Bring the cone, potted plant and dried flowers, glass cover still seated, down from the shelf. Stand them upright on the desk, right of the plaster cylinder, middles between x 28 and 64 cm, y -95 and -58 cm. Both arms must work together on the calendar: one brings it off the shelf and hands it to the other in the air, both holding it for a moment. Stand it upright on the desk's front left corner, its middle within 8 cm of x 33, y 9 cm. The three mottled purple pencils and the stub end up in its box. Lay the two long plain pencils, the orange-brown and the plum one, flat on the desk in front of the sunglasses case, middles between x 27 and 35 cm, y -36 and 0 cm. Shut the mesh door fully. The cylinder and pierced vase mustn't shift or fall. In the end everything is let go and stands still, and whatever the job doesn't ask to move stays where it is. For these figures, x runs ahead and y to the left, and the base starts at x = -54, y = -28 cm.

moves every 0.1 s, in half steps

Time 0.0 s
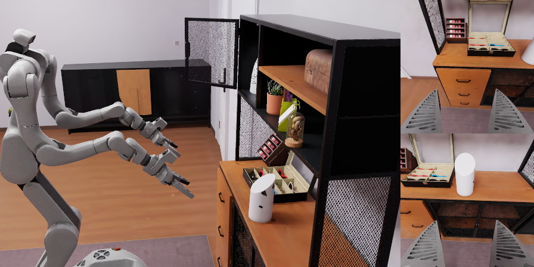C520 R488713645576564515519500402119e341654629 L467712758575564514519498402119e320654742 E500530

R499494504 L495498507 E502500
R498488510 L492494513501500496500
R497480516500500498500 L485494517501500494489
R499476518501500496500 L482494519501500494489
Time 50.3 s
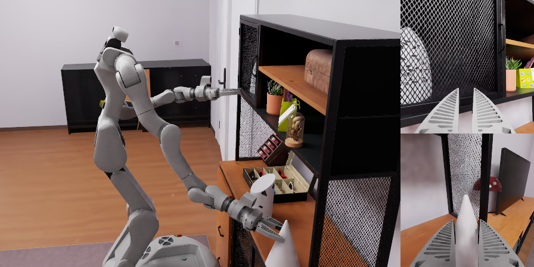C520 R581722570583518447445502416053e463646647 L551627769596488474474498404028e385652783 E500530

R493512503e496502489
R495512503e496502489
R496512501e499500487
R496512501e499500487
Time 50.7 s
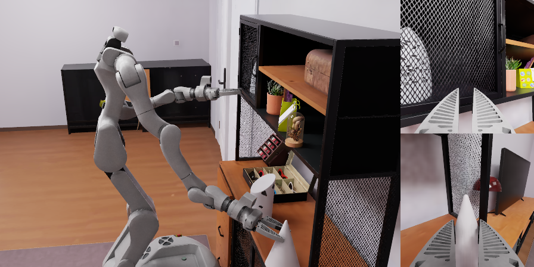C520 R581722570582518447445502416053e463646647 L551627769596488474474498404028e385652783 E500530

R495512503
R495512503e498502491
R496512501e498502489
R496512501e498502489
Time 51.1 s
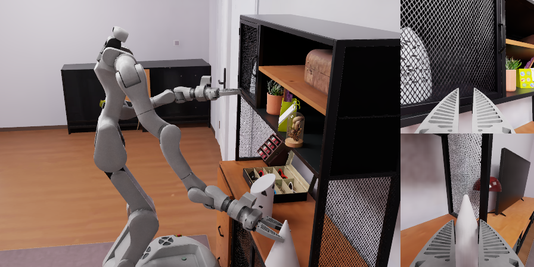C520 R581722570583518447445502416053e463646647 L551627769596488474474498404028e385652783 E500530

R496512501500498502526e481512491
R495512503500498502526e480512491
R496512501500498502524
R500502500498500501505
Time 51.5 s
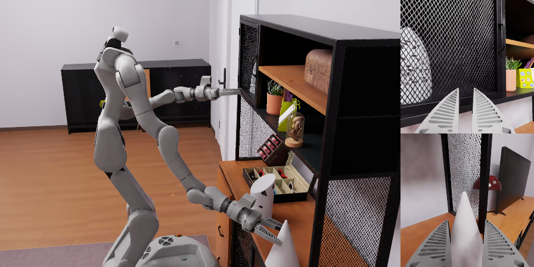C520 R580723570582519447445502416077e460648646 L551627769596488474474498404028e385652783 E500530

R501502504
R503500505
hold
R496498501499500496500
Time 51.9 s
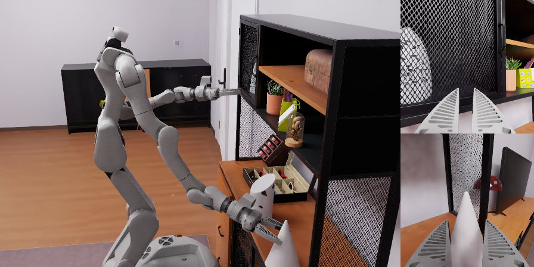C520 R580723571583519447446501416077e459648646 L551627769596488474474498404028e385652783 E500530

R490494506496500493500
R474482512497502495500
R478484505497502495500
R482486514501500502500
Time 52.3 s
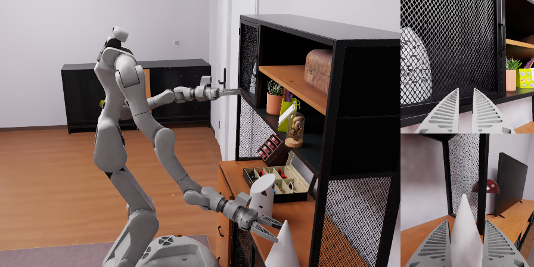C520 R577721571583515445445502417077e453651645 L551627769596488474474498404029e385652783 E500530

R486484517503498505500e364538424
R468478531502496509500e350530421
R451470534500496508500e366514431
R462482520499496506500e421504459
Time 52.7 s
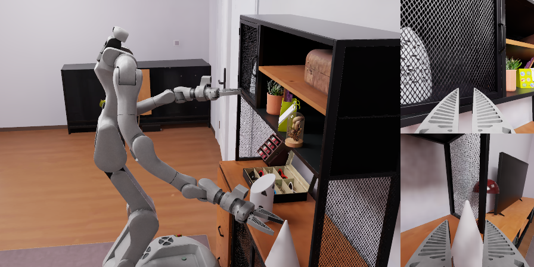C520 R573716576583519447446502416077e432655633 L551627769596488474474498404029e385652783 E500530

R483496504
R497500497
R500496498
R500496498
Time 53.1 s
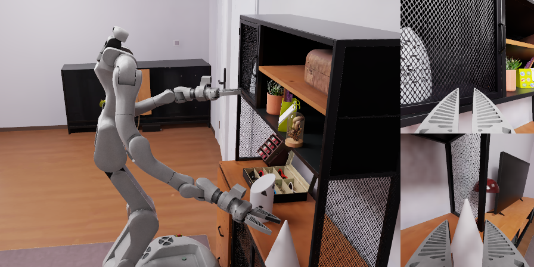C520 R571716577583519447446502416077e429655632 L551627769596488474474498404029e385652783 E500530

R500496498
hold
hold
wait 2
R500494502500496500500
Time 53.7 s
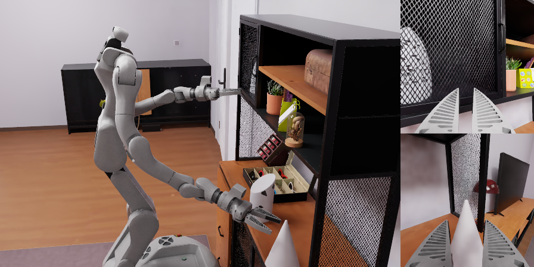C520 R571715577583519448447501415077e428655630 L551627769596488474474498404029e385652783 E500530

R497490503501492502500
R492482508501480504500
R487474511501470504500
R481468512501464506500
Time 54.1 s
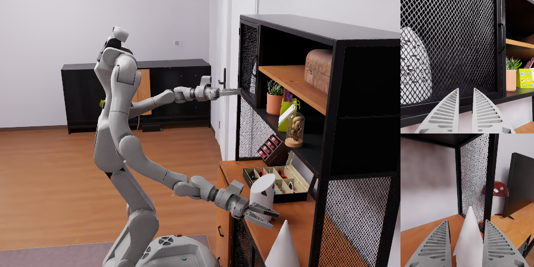C520 R570710579590520461460501408077e419651620 L551627769596488474474498404029e385652783 E500530

R478468513500462508500
R477466517500460508500
R475468517500460508500
R475468517498460508500
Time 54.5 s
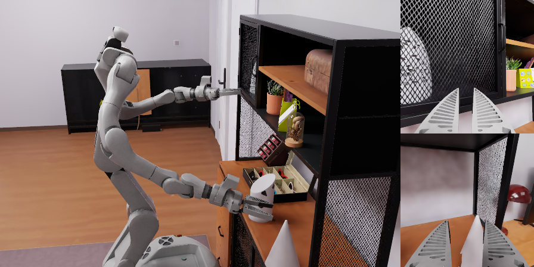C520 R567701582596524487487501401077e410641604 L551627769596488474474498404029e385652783 E500530

R477468517498460508500
R477466517500460508500
R477464519500460510500
R479454518500466510500
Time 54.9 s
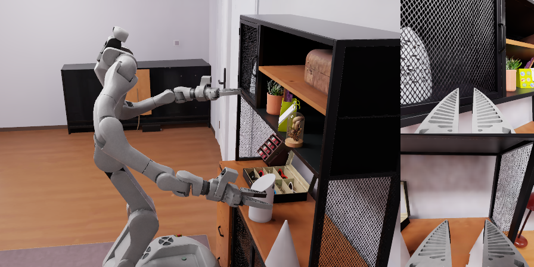C520 R564691586595528514514501401077e407629592 L551627769596488474474498404029e385652783 E500530

R483442519500472510500e493442459
R487422530497478512500e485434459
R488412534499484514500
R484412541499484514500
